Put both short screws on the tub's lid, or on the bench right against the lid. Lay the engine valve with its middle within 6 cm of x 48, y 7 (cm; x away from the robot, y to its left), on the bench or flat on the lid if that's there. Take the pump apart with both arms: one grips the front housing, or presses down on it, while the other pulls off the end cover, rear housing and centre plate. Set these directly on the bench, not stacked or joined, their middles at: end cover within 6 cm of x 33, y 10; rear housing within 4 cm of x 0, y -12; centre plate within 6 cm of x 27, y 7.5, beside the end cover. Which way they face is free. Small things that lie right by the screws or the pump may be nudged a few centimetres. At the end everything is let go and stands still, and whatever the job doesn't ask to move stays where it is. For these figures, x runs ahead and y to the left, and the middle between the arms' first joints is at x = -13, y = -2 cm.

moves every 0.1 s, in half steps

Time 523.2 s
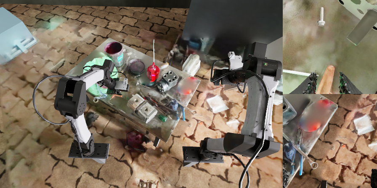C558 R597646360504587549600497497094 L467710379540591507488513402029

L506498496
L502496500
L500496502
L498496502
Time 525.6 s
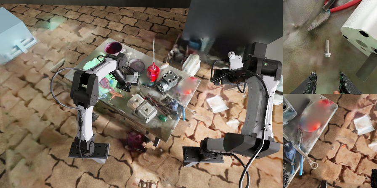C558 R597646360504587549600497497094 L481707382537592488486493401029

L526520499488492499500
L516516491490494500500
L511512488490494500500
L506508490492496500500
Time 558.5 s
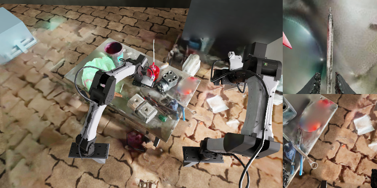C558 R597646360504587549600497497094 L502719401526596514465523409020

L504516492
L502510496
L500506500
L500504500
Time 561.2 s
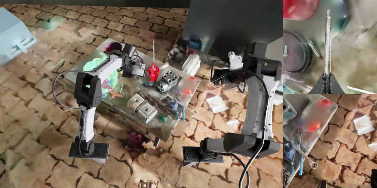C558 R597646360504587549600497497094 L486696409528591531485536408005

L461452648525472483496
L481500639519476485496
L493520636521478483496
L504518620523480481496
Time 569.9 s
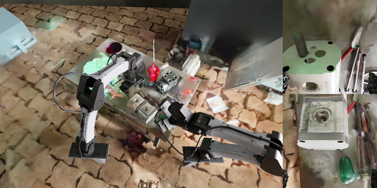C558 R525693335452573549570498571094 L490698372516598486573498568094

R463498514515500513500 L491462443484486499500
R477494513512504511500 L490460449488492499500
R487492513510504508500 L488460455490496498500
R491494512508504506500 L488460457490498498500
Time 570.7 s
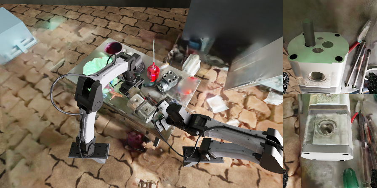C558 R521692336448568553570498571094 L490695368518597484570499572094

L491476476494500500500
L495492484494500502500
L496502494
hold
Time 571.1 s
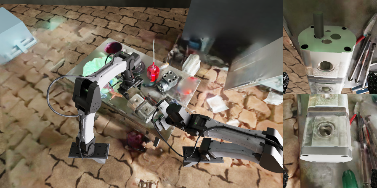C558 R521692337449567554571498571094 L489693365518597481570501572094

L502504502
L502504504
L502504504
L502504504
L502504504
L502504504
L502504504
L502504504
L502504504
L502504504
L502504504
L502502504
L502502504
L502502504
L502502504
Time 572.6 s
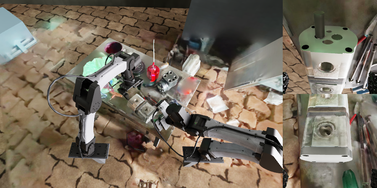C558 R521692337449567554571498571094 L489693365517597480570502572094

L502500504
L502498504
L502498502
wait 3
R486512509 L504516490
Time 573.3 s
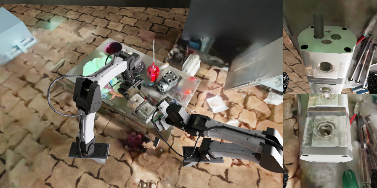C558 R521693337449567554571498571094 L489693365518597481570502572094

R473522519500502498500 L509530482
R463524524 L509540474
R461510526504504506500 L507536474502502500500
R465488524507504512500 L505516484
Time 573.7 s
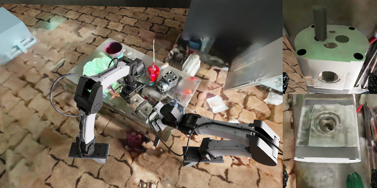C558 R518700338453572551571496571094 L491700361515596478571505571094

R469484525507504512500 L502508496506500496500
R475486525507504512500 L500504500506498496500
R477492523508504510500 L498504500506498496500
R481492521508504508500 L496508498
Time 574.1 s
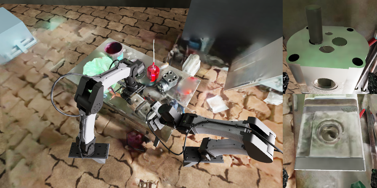C558 R515701340451570552571497571094 L492703362516596479571503571094

R483496521506504508500 L494508496
R487500519506504506500 L494508498
R489500519504504506500 L494508496
R493496518504504506500 L494502496
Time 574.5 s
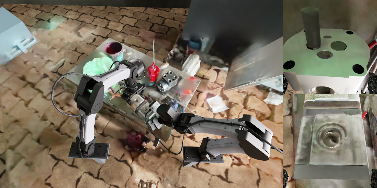C558 R514703341451569552571497570094 L492705362517596480571502571094

R493492516504502506500 L494500496
R493492512504502506500 L494498496
R496492510 L492496494
R498494508 L492496494
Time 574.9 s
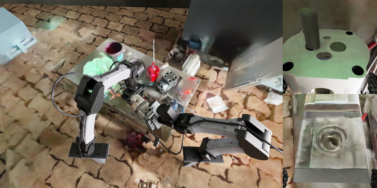C558 R513702341450568553571497570094 L492705362517597480571502571094

R498494510 L492496494
R498494508 L494494496
R500496508 L496490500
R502498506 L498488502
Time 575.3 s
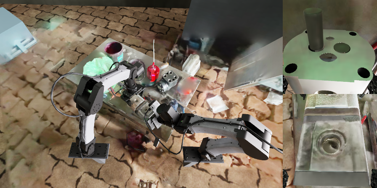C558 R513702342449567554571498570094 L492705361517597480570502571094

R502500504 L498492500
hold
hold
hold
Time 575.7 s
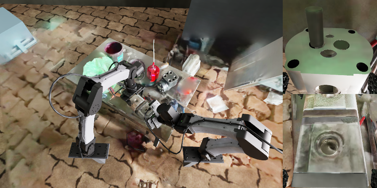C558 R513701342449567554572498570094 L492704361518597481570501571094

hold
R500500500500500498460 L500502500500500500460
R500500498500500498460 L500502500500500500460
R500500498500500498460 L498502500498500502460
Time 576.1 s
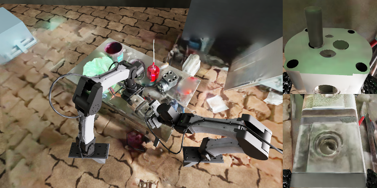C558 R513701343450567555572498569084 L492704361518597481570501571084

R500500498500498500460 L498502500498500502460
R500500498500498500460 L498502500498500500460
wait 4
R510514492498500496490 L494510502500500504490
R519524487498500494490 L490516504498500506490
R523528485496500494490 L488518503498500508490
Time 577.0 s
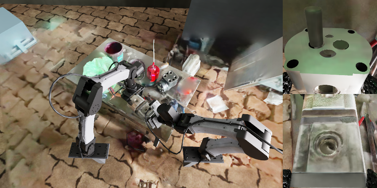C558 R513701342449566555572498570084 L492704361518597481570501571084

R527530479502500498490 L486522503498500508490
R531532475506500500490 L484524503498498510490
R535532474512500505490 L484524503498498510490
R535530474514502507490 L484524503498498510490
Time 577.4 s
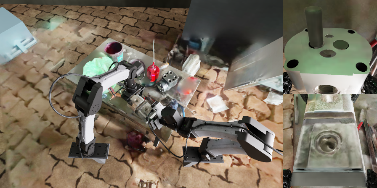C558 R514701342443557560571498570084 L492704361518597481570501571084

R533530478508502502490 L484524503498500510490
R531528477506502500490 L484524503498500510490
R529524477508502502490 L484524503498498510490
R529522477506502500490 L484524503498498510490
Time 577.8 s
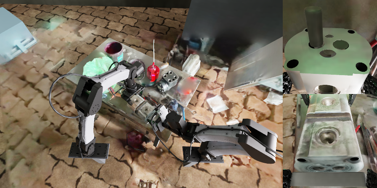C558 R516701340439547564572500569084 L492704361518597481570501571084

R523516479504502498490 L484524503498498510490
R517516487500502492490 L484524503498500510490
R514516491500500490490 L484524503498500510490
R512516491498500490490 L484524503498500510490
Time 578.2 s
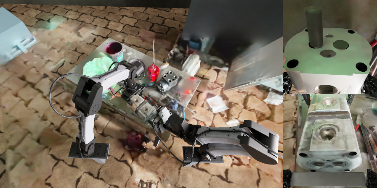C558 R517701339438546564572500569084 L492704361518597481570501571084

R512516491500500490490 L484524503498500510490
R512516491500500490490 L484524503498500510490
R512516491498500490490 L484524503498500510490
R512516493498500490490 L484524503498500510490
R510516494498500490490 L484524503498500510490
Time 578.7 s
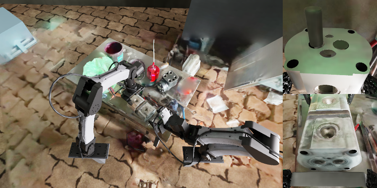C558 R518701338439546564572499569084 L492704361518597481570501571084

R508516496498500492490 L484524503498500510490
R508516498498500492490 L484524503498500510490
R508514498498500492490 L484524503498500510490
R506512498498500494490 L484524503498500510490
R506512498 L484524503498500510490
R506512498 L484524503498498510490
R506510498 L484524503498500510490
R506510498 L484524503498500510490
R506510498 L484524503498500510490
R506510498 L484524503498500510490
R506510498 L484524503498500510490
R502500500500500498490 L494510500498500510490
R496488500500500500490 L502496496498500510490
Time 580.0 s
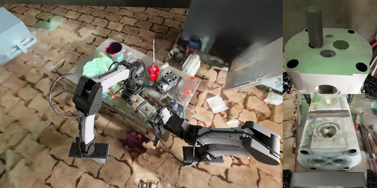C558 R518701338439546565572499569084 L492704361518597481570501571084

R498474500 L502496496498500504514
R498460498 L500498500498500500512
R500418496 L489456487500500500510
R496378496502502508490 L481414473
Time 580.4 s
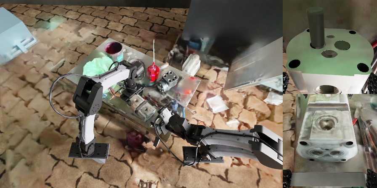C558 R521701336443554562571495570084 L491704361517597480570502571094

R494338498503502512490 L461390444
R478340509509502524490 L466398452
R459344520516504539490 L476428463
R443348529521506553490 L485470477
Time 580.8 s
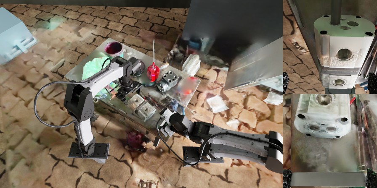C558 R528700331453568556568487572084 L488691356518597483570499571094

R432346535525506559490 L493494486494502502500
R428340539527506563490 L496496490
R428340539527506563490 L496496492
R426342540527506563490 L498496494
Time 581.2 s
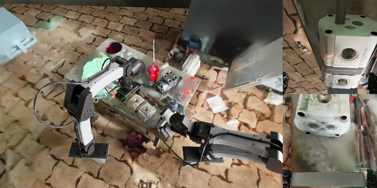C558 R528698331453567557569487572084 L487691355517597482570501571094

R426350538525506561490 L500496496
R434372535521506555490 L500496498
R449352524520504549490 L477470473
R455348528516502541490 L460460452
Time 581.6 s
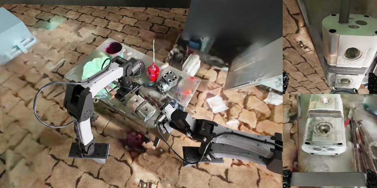C558 R524686334447559561571492570084 L485690353516597480571502571094

R456340534514502535490 L445454431
R460354542513502529490 L438454423
R468408533507500520490 L457472446
R460456550504500510490 L458484450
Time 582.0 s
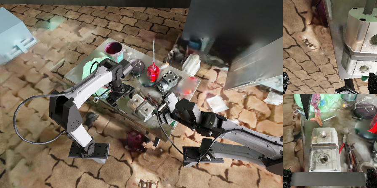C558 R522666338444551565574496567084 L478683343518597482571500571094

R447486564500498506490 L455492446
R434486583500498508490 L443490431
R439466567505496514490 L454486448
R431448571511494523490 L454488448
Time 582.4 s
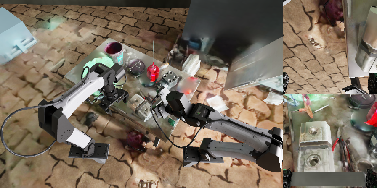C558 R519672346453562563577494563084 L470681335518597482571500571094

R422442578515492525490 L451496446
R415446596515494525490 L441500433
R426450583515494525490 L454498448
R426450583517494525490 L473498469
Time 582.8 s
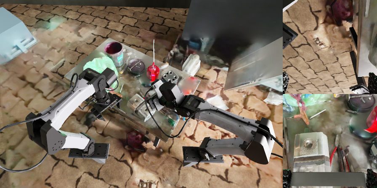C558 R514673356455564563579495561084 L463679327518597482570500571094

R424448586517494523490 L491504486
R415448602515494523490 L496508494
R428450587517494523490 L496508494
R430452587517494523490 L496508494
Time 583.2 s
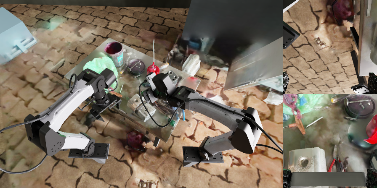C558 R508672366457565563580495559084 L462679327518597482571500571094

R430456591517494521490 L496508494
R421460604515494521490 L498506496
R436466587513494519490
R440470585513494517490
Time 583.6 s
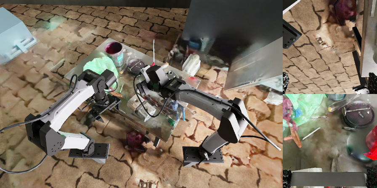C558 R502672377459565564582496557084 L462680326517597481571502571094

R438470587511494517490
R429470601511496517490
R442476583511494515490
R446482581509496512490
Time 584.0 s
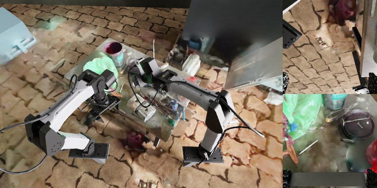C558 R495671387460565565583496556084 L462680326517597481571502571094

R446488583508496510490
R437488601508496510490
R450488586509496512490
R456506578508496510490
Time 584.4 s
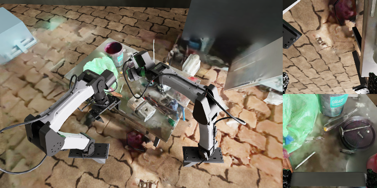C558 R489671398462566565584496554084 L462680326517597481571501571094

R458522576506496510490
R448534588506498510490
R454556576508496510490
R467570558507496512490
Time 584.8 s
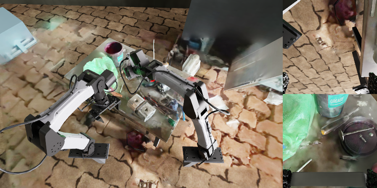C558 R485679405464568564585495553084 L462680326517597481571501571094

R476578545509494512490
R476554543513494517490
R474558543515494517490
R474558541515494519490
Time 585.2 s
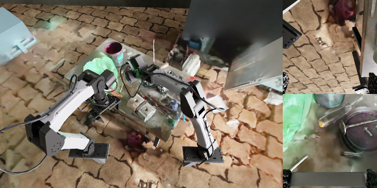C558 R485689406466570563585494553084 L462680326517597481571501571094

R474558541515494519490
R476554539515494519490
R476546537515494517490
R478530535515494519490
